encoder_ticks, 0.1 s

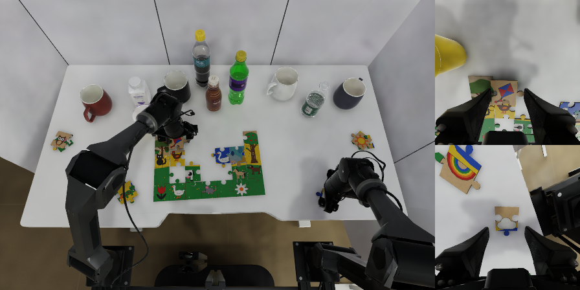R joints -10 79 -34 -5 50 110, 180 -354 31, -4 -6 -100, -90 43 1, 69. L joints -28 120 -92 2 65 -33, 377 117 26, 1 0 -100, 8 -100 0, 63. Camera 0 -8 850, 39 -1 -92, -1 -100 0
1933,2950,1667,1990,2613,3298,69,1732,3416,999,2075,2788,1673,63

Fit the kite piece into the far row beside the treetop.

1932,2954,1673,1989,2604,3300,68,1733,3420,1001,2072,2782,1677,56
